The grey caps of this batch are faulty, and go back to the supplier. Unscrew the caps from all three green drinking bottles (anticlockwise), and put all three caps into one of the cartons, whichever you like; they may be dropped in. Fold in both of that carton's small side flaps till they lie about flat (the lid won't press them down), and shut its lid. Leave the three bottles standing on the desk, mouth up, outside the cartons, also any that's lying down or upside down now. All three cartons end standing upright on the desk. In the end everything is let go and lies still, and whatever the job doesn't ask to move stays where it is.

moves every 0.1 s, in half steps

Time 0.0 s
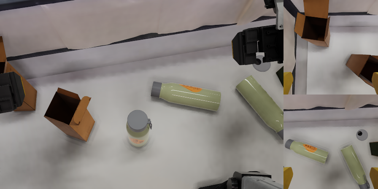C570 R565620321491588548599501517094 L430618293490586550598500520094

L526498499499516512500
L551498495498532526500
L576492487500548538500
L578482479503556549500
L575478475507558553500
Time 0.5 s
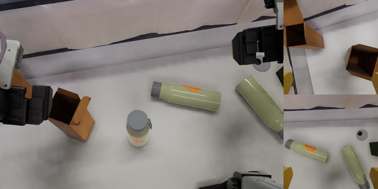C570 R565620321491588548599501517094 L445618292491585551598517490094

L569482476507558555500
L563488476509558555500
L556492477509558555500
L554494479511556555500
L554496481511556555500
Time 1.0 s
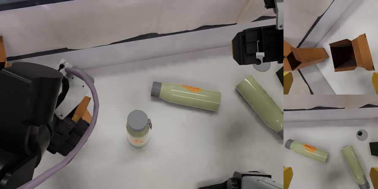C570 R565620321491588548599501517094 L464618287490580559573547449094

L556502485511556557500
L555506487511556557500
L557514489511556557500
L561520490511556557500
L565528490508554561500
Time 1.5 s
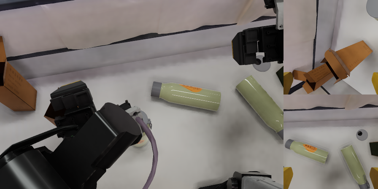C570 R565620321491588548599501517094 L480622282491575566524566429094

L569534491506554563500
L567540490508550565500
L565544490508548565500
L559550492510544567500
L555554493512542567500
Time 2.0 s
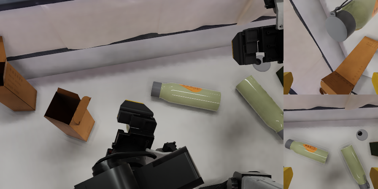C570 R565620321491588548599501517094 L495634278485570570467563430094

L549558495511540569500
L545560496513538572500
L538564498513536574500
L532566501513534574500
L522566504511530573500
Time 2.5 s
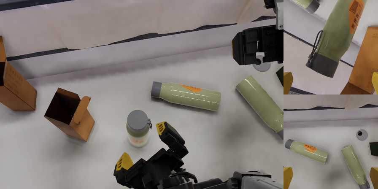C570 R565620321491588548599501517094 L504650276472557577425537445094

L516564506511528571500
L509558507510524563500
L505550509509522557500
L501538510508516545500
L501530508508514537500
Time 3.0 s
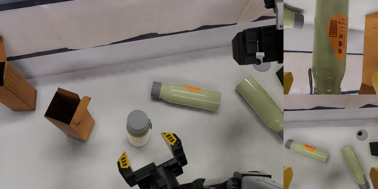C570 R565620321491588548599501517094 L505662276463544582411507456094

L501514506508510523500
L504504504507508513500
L504496504506506505500
L504496502504506504500
L502498502504504504500
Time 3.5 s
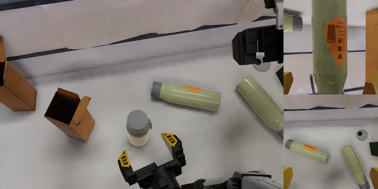C570 R565620321491588548599501517094 L505664277462540583409500458094

hold
hold
hold
hold
hold
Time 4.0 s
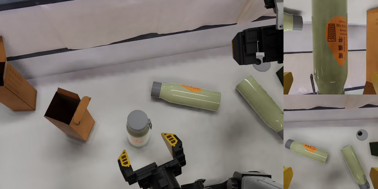C570 R565620321491588548599501517094 L505664277462539584409499459094

hold
hold
hold
hold
hold
L492508521502500498500
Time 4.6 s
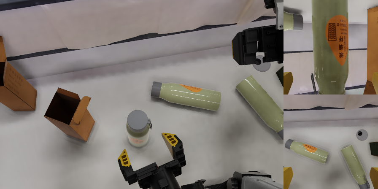C570 R565620321491588548599501517094 L505665278463538585408500460094

L482516544506500499500
L473518556
L464512561503500508500
L469502549501502508500
L472498541499502512500
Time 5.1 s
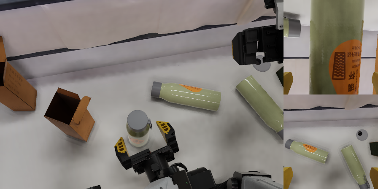C570 R565620321491588548599501517094 L502672287464536586409505460094

L477496532497502512500
L481494526497500510500
L486488517499500506500
L491484509
L493482505502500498460
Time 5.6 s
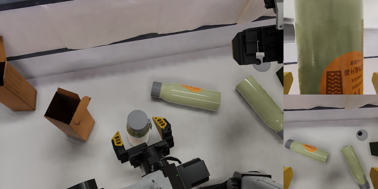C570 R565620321491588548599501517094 L500674290463536586408498461084

L495482506502498496460
L495482506503498494460
L495482506503498494460
L495482506503498494460
L495482506503498494460
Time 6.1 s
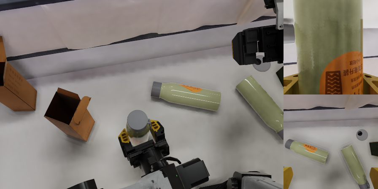C570 R565620321491588548599501517094 L500674290463535586408497461057

L495482506503496494460
R467510487489500505500 L499450508503496492490
R432522473479498510500 L507420511505498492490
R398526458472500517482 L493422509501496508490
R382522450470504519482 L481438506500494524490
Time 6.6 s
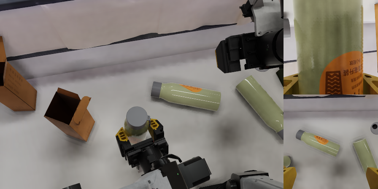C570 R553624316485592536597507522081 L497668290460537584409489461057

R377522440466508521492 L466466501497492536490
R376524436462510522500 L468478503498492538490
R376528436460514520500 L479482508501494528490
R374534434458514520500 L487480511504496522490
R374532436458514522500 L499476512509498511490
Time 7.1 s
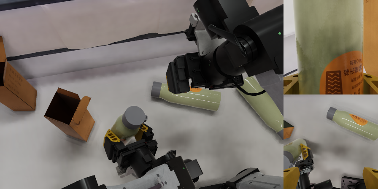C570 R527631303476596511596521520077 L489667287447531579417460460057

R374528436458514522500 L507478513510500503490
R385520441462512520500 L511480513510500497490
R399516440464512517500 L511480513510502497490
R423512448471510513500 L511480513510502497490
R436508454473510509500 L509480513510500497490
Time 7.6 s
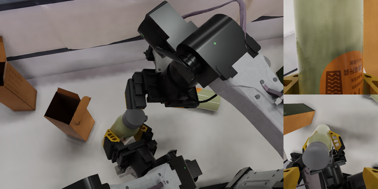C570 R508635292468594493594533512077 L489667287446530579418460459057

R461504470481508506500 L509482513508500497490
R476500482487506505500 L509482513508500497490
R485496490493504505500 L509482513508500499490
R489498493 L509482513508500499490
R488498495 L509482513508502499490
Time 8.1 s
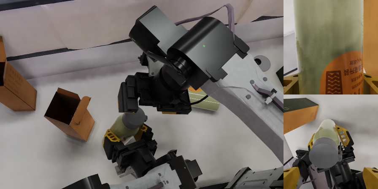C570 R505636290466593488593535508077 L489667288446530579418460459057

R490498495 L509482513508502499490
R490498495 L509482513508500499490
R490498495 L509482513508500499490
R490498495 L509482513508500499490
R490498495 L509482513508500499490
R490498495 L509482513508500499490
R492498495 L509482513508502499490
R494498497 L509482513508502499490
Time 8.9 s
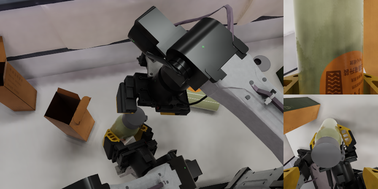C570 R504636289465593488593536507077 L489667288447530579418461459057

R496500498 L509482513508500499490
R498500500 L509482511508500499490
L509482513508500499490
L509482513508500499490
L509482513508502499490
L509482513508502499490
L509482513508502499490
L509482511508500499490
L509484511506500499490
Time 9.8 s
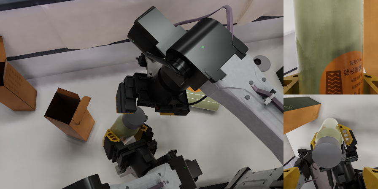C570 R504636289465593487593536507077 L489667288446530579418461459057

L509484511506500499490
L509484513506502499490
L509484513506502499490
R496502500510478501500 L505492507504500500490
R492506501518454504500 L498498498500500500490
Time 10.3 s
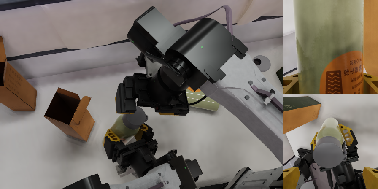C570 R503636289465593487592537511077 L489667288447530579417461459057

R486506503525432508500
R485506505531420511500
R484518500525434508500 L500494502
R484532494520452506500 L502494502
R489542491510472501500 L502494502
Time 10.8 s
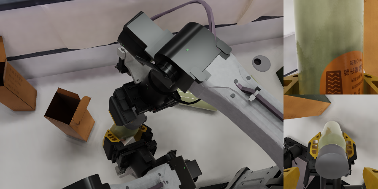C570 R499641290465593487580537547077 L489667287446531579418460459057

R493542489506486499500 L502494502
R499520494506494499500 L502494504
R504506496504496498500 L502494502
R508494501506498501500 L502494502
R508494503506498501500 L502494502
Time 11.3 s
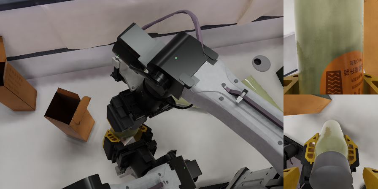C570 R498645288466593485578537550077 L489667287446531579418460459057

R508494501506498501460 L502494502
R508492503506498501460 L502494502
R508494503506498501460 L502494504
R506492501506498501460 L502492504
R506492501506498501460 L502492502
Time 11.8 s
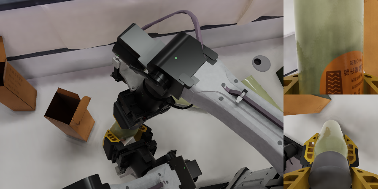C570 R498646288466593485579537550046 L489668287446531578418461459057

R506492501506498501460 L502492502
R508484503520466506490 L502492502
R510476503531436511490 L502492502
R508478503547394517490 L502492504
R508478505558366520490 L502494502
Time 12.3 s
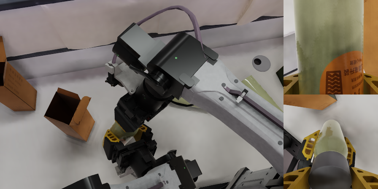C570 R498645288466593485559533573046 L489667287446530579418461459057

R508478505566348522490 L502494502
R505480507570340525490 L502494502
R505478507570338525490 L502494502
R507476507572336523490 L502494502
R509474509570342523490 L502494502
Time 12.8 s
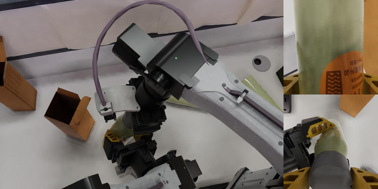C570 R498645288466593485468504595046 L489667287446531579418460460057

R511474511568346523490 L502494502
R513466513550390519490 L502494502
R517458516533434513490 L502494502
R517448516519466510490 L502494502
R519442516511484507490 L502494502
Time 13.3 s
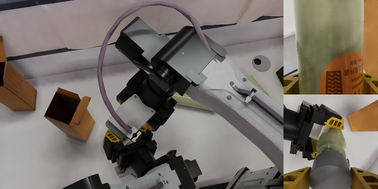C570 R500640288466593486423482561046 L489668287446531579418460459057

R501436532505508509490 L498498524507496493490
R479436546501528512490 L491504547511490487490
R449436567494554520490 L492488586518482478490
R432438578486572525490 L495470612518478476490
R413436570481582528490 L500466623517478473490
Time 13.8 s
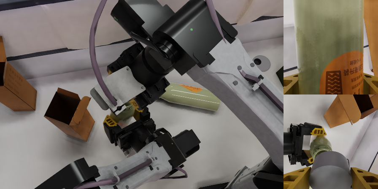C570 R492628299454589497441472576046 L488668302443534575418483445057

R404436555477586530490 L502470625512480475490
R395444526471586531490 L497488610508484481490
R385452503465586531490 L496506600504484484490
R397494480456588520490 L496538560497492494490
R410534473451590509490 L495562528494498499490
